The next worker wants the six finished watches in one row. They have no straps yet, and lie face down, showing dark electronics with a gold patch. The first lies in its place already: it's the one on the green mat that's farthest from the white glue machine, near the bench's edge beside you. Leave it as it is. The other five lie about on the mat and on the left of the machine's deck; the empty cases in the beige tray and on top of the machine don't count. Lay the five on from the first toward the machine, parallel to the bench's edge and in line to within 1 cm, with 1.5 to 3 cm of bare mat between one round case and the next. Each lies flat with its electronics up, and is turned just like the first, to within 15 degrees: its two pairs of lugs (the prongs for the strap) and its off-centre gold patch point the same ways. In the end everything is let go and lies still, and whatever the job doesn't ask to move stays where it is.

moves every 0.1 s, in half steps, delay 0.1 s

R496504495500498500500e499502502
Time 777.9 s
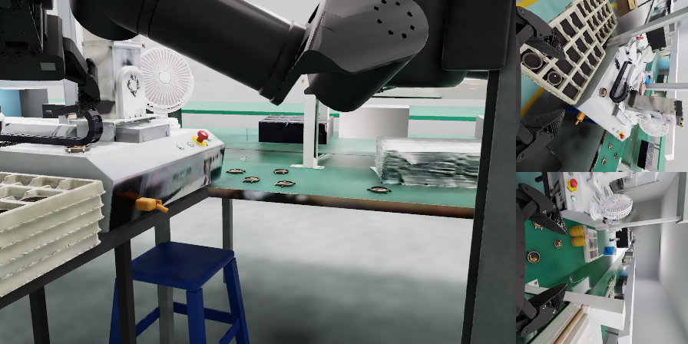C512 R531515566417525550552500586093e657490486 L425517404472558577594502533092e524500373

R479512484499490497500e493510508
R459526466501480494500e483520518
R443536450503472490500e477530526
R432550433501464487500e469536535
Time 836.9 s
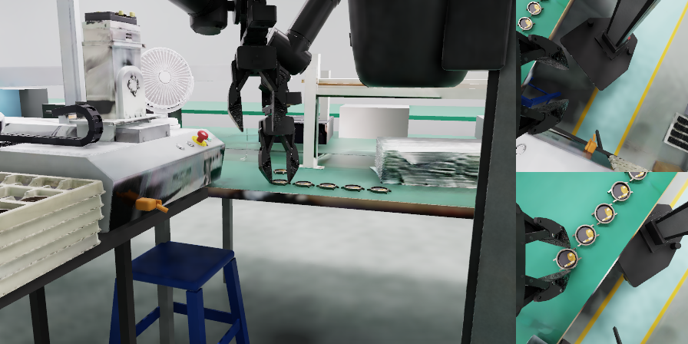C512 R513572538507598480405500468055e557438562 L498532477504596474401500483059e457451430

R500500500500500500505
hold
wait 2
R501484498
R501466498
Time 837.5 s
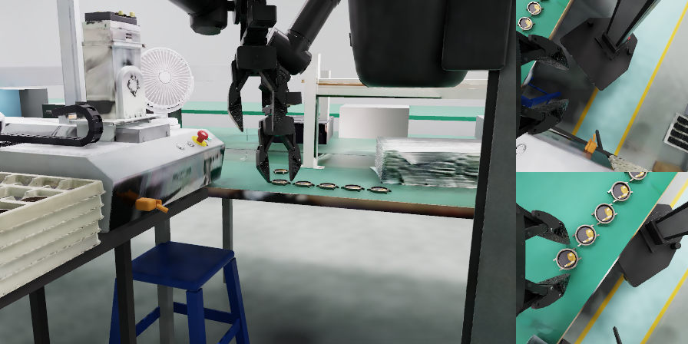C512 R513571538507598480405500468059e558437562 L498532477504596474401500483059e457451430

R499456502
R498456504e524476518
R499474502e521490516
R497490496
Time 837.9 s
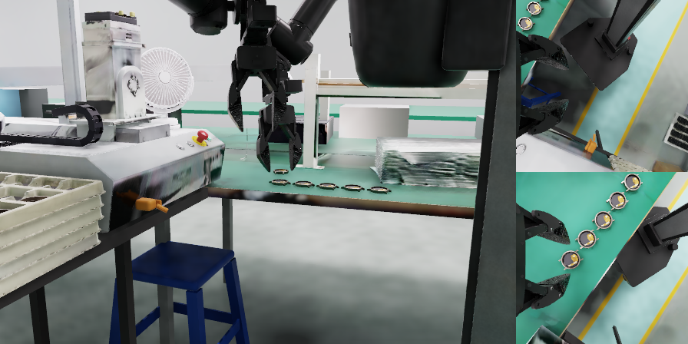C512 R513564539506598480405500468059e560433564 L498532477504596474401500483059e457451430

R500498496
R502498501
hold
R500500512503508499500e500494500
R496504544507526499500e499486497
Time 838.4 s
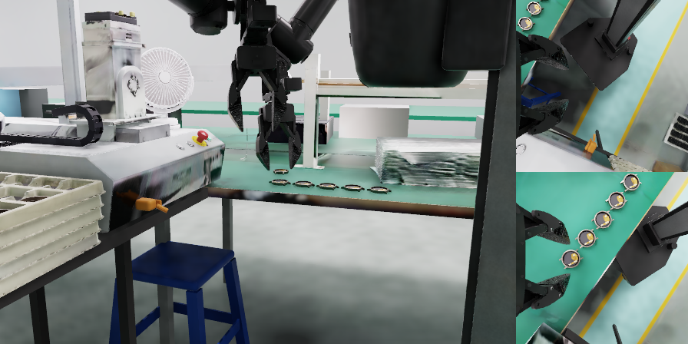C512 R513564539506598480405500470059e561432564 L498532477504596474401500483059e457451430

R496506587514546499500e497478496
R500504628522560498500e498470495
R509498649527562501500e500468496
R519492640527552501500e500470496
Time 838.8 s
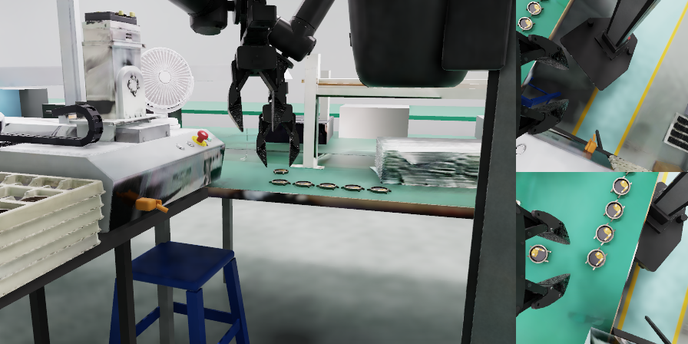C512 R513565561500600492401501511059e560428564 L498532477504596474401500483059e457451430

R517490594518534501500e500480496
R507494541507512499500e499492497
R501498510
hold
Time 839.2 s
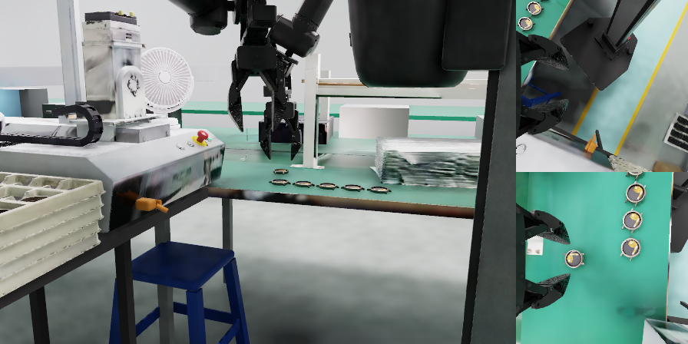C512 R515564573500600499403500525059e561425563 L498532477504596474401500483059e457451430

hold
hold
R499514502
R502526501
R504526497
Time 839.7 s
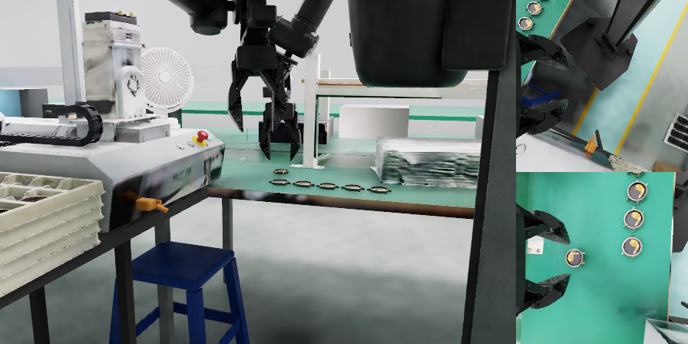C512 R515566573500600500403500525059e561427564 L498532477504596474401500483059e457451430

R501522498e516528516
R498518499e518528517
R498518495
R499514497
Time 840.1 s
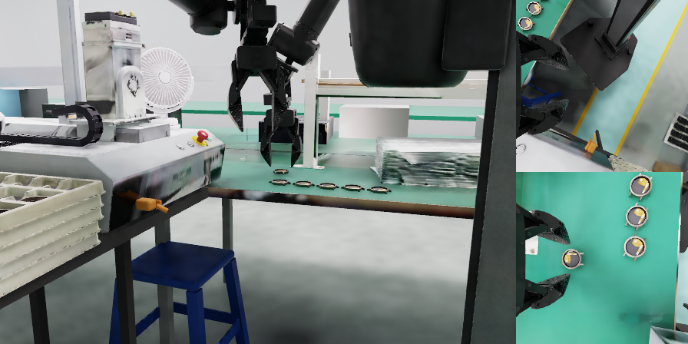C512 R515570573500600500403500525059e562432565 L498532477504596474401500483059e457451430

R500514500
R501516498
R499510497e510516508
R499504497e511510509
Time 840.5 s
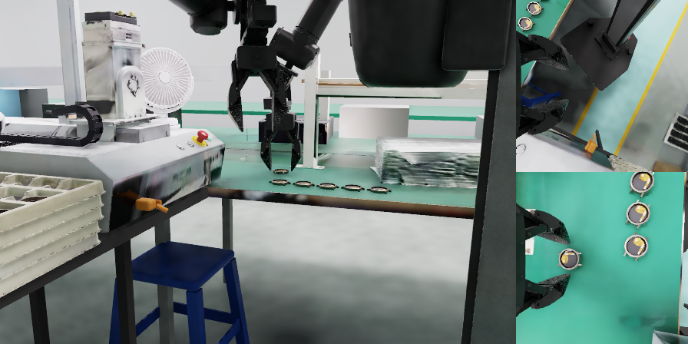C512 R515572574500600500403500524059e562434566 L498532477504596474401500483059e457451430

R497502496
R500502496
hold
hold
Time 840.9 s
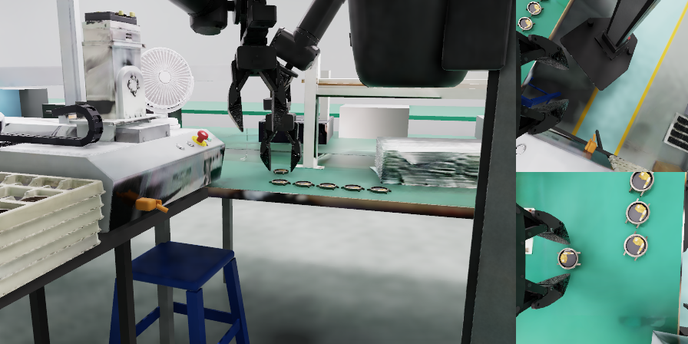C512 R515572573500600500403500525059e563435566 L498532477504596474401500483059e457451430

hold
R501500498500502500473
R500500500500502500473
R501500498500500500479
R500500500500500500487
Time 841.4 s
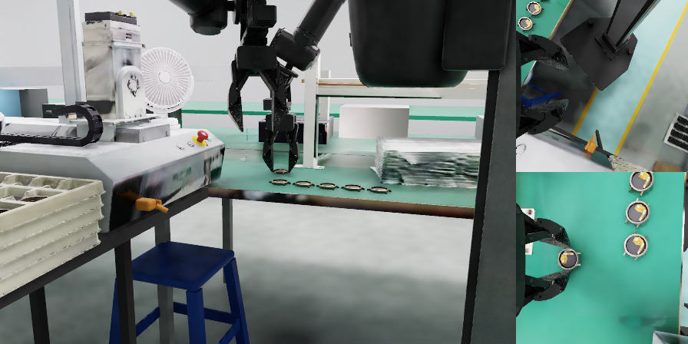C512 R515572573500600500403500525045e563434566 L498532477504596474401500483059e457451430

R500500500500500500487
R500500500500500500487
R500482500
R500464500
R498456504
R498456504
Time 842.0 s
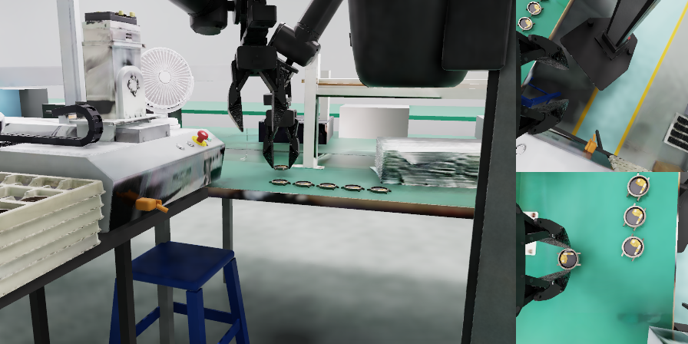C512 R515567573500600499403500525045e564431567 L498532477504596474401500483059e457451430

R501474503
R498490504
hold
hold
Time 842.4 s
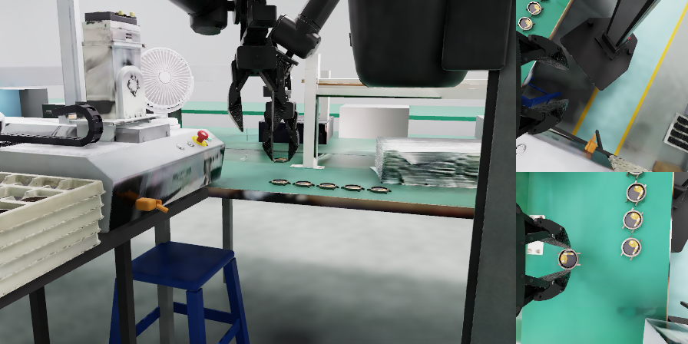C512 R515564573500600499403500525045e565428567 L498532477504596474401500483059e457451430

hold
R499500497499502502490e500498500
R488500489496508507490e502498501
R473500474493516512490e502500501
R460498464490524518490e504500502
R453496456488528521490e504500502
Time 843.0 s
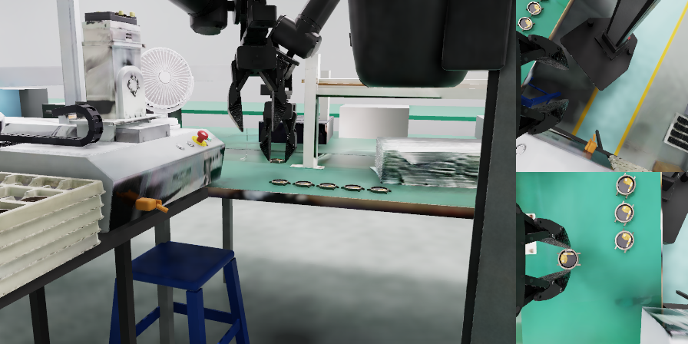C512 R510564569491599496407493537045e565428567 L498532477504596474401500483059e457451430

R453494456488534521490e504500502
R454492459488540521490e505500503
R458490463491544520490e505502503
R467488468491546516490e505502503
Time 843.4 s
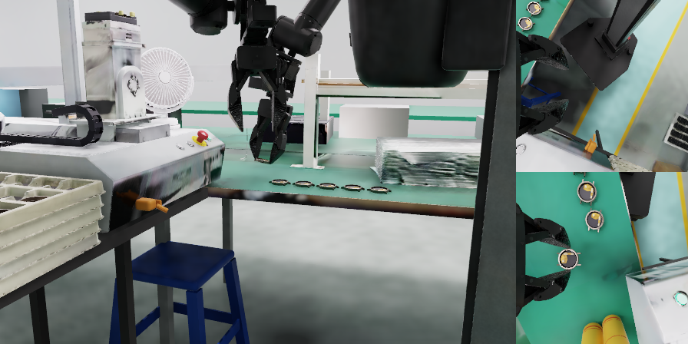C512 R500562562473596494424483563045e566428568 L498532477504596474401500483059e457451430

R477488471493546512490e505502503
R487490482495546509490e505500503
R502494480495544504490e505500503
R512494486497540501490e505500503
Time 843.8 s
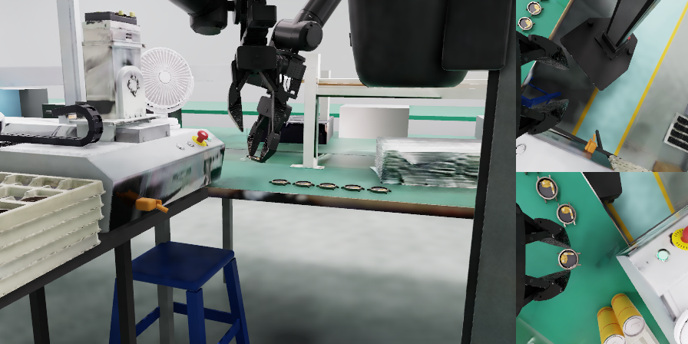C512 R497560558466594502452481586045e567428568 L498532477504596474401500483059e457451430

R519496486498534499490e505500503
R523496487499530497490e505500503
R523496487500524496490e504500502
R519496490500516496490e502500501
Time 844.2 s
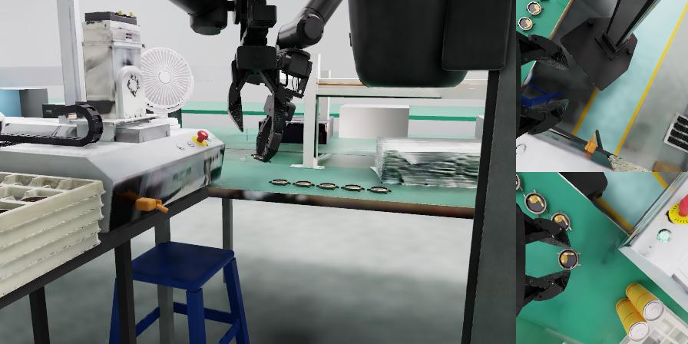C512 R502559556469595509473482595045e568428569 L498532477504596474401500483059e457451430

R511498492499508497490e502502501
R504500497e500502500
hold
hold
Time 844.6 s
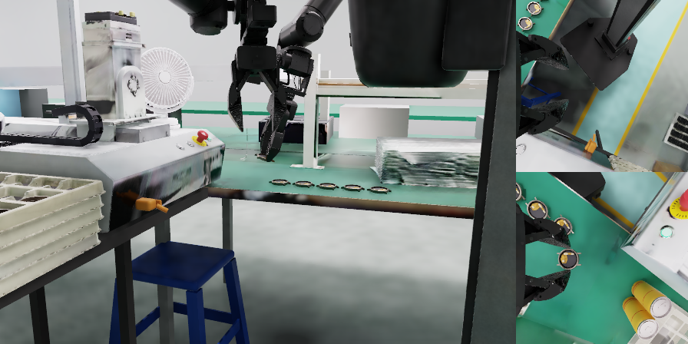C512 R503559555471595510476483596045e568429569 L498532477504596474401500483059e457451430

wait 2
R493502496500504500490e496506498
R476502494498516504490e494520499
R454504488496532507490e493540501
R445506484492546507490e493558501
R451510477487556502490e494572499
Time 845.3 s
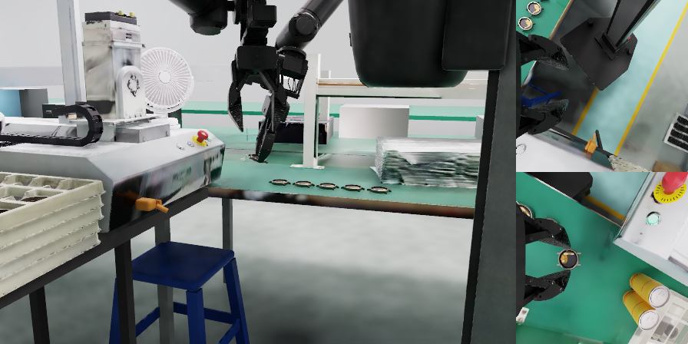C512 R496559553470594514498485599045e567436569 L498532477504596474401500483059e457451430

R464514478483562498490e497580496
R482518474480566491490e502582492
R504520472476566482490e506580489
R517520468473558478490e509574489
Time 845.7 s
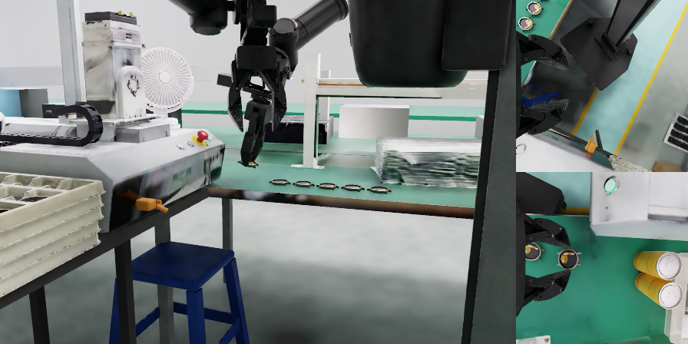C512 R493563548485598513544495590045e567450567 L498532477504596474401500483059e457451430

R524516472475548479490e510564490
R525512475480538482490e512548491
R516506484488522489490e507530495
R504502493493508496490e504512497
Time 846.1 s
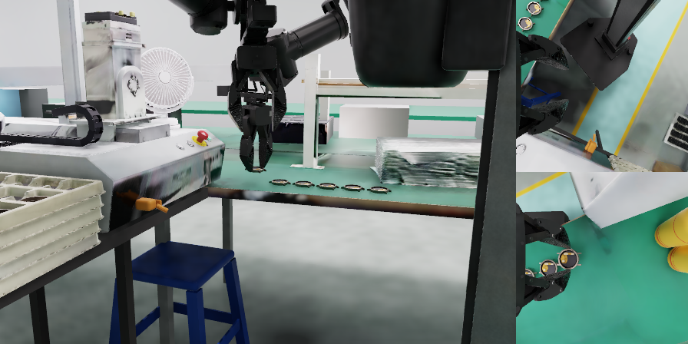C512 R498565543500600501566499575045e569460566 L498532477504596474401500483059e457451430

hold
hold
hold
hold
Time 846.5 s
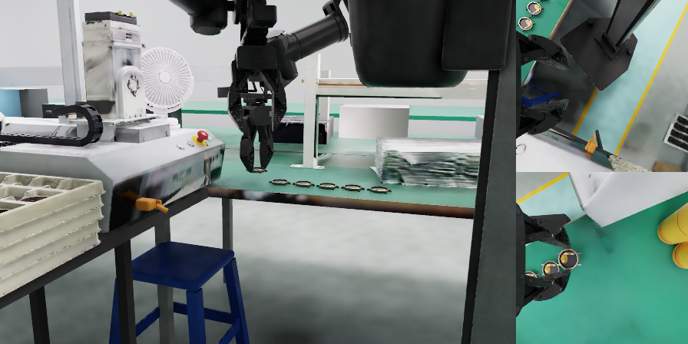C512 R498565543500600500566500575045e569462565 L498532477504596474401500483059e457451430

R500514500e497506496
R503542499e492518489
R507552499e492522486
R507530499e496514491
R502508501
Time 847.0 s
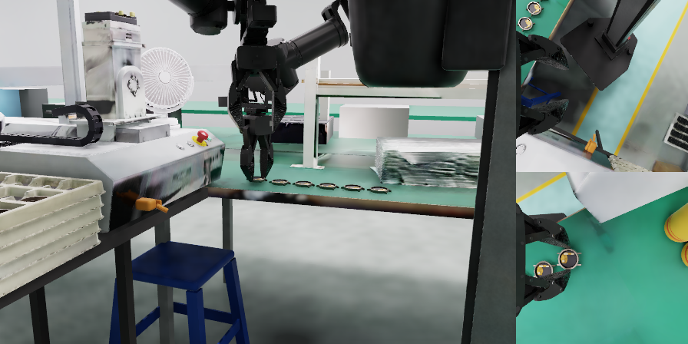C512 R498572543500600499567500575045e568464564 L498532477504596474401500483059e457451430

hold
hold
hold
R500500500502498501516
R500500500502498501516
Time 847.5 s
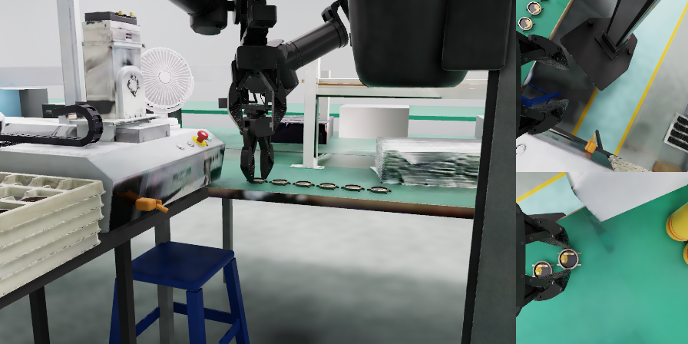C512 R498572544500600500566500575046e568465563 L498532477504596474401500483059e457451430

R501500498500500500513
R502500501500500500506
hold
hold
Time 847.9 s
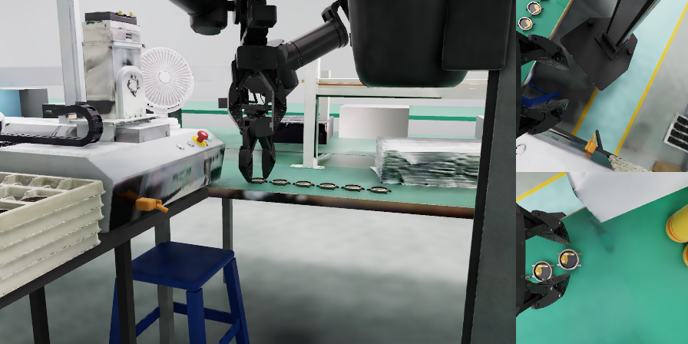C512 R498572543500600500566500575059e568464564 L498532477504596474401500483059e457451430

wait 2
R500480500
R500460500
R495436502
R495424502
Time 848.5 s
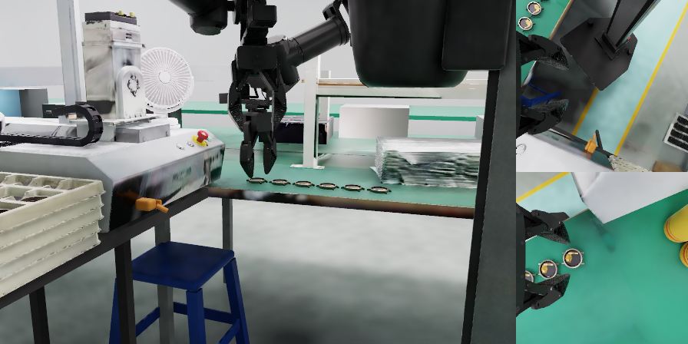C512 R499566543500600500566500575060e570462566 L498532477504596474401500483059e457451430

R493432501
R493444501
R496470500
R495488502
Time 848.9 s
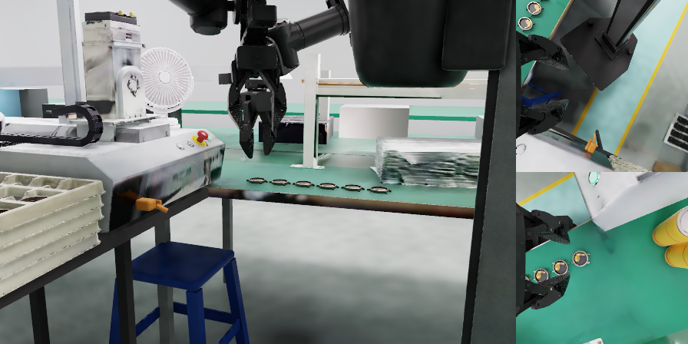C512 R498555543500600500566500575060e571458568 L498532477504596474401500483059e457451430

hold
hold
hold
hold
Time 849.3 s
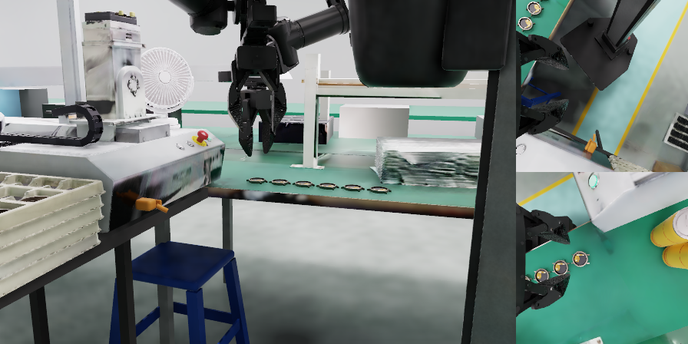C512 R498555543500600500566500575060e572457568 L498532477504596474401500483059e457451430

hold
hold
hold
hold
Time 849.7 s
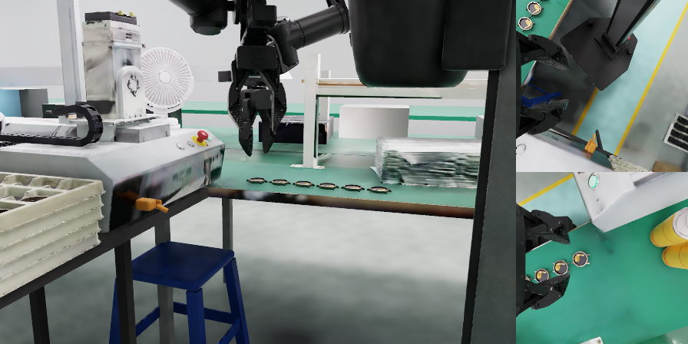C512 R498555543500600500566500575060e572457568 L498532477504596474401500483059e457451430

hold
hold
hold
hold
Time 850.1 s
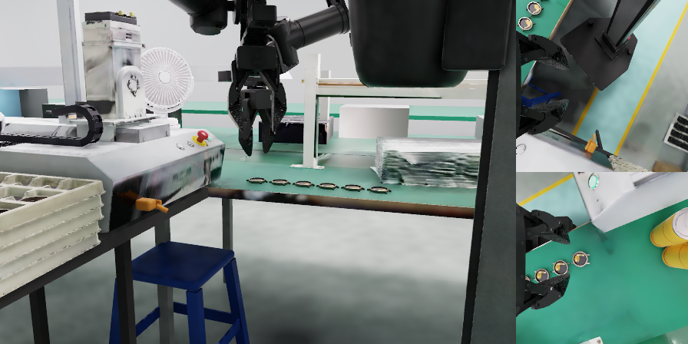C512 R498555543500600500566500575060e572457568 L498532477504596474401500483059e457451430

done
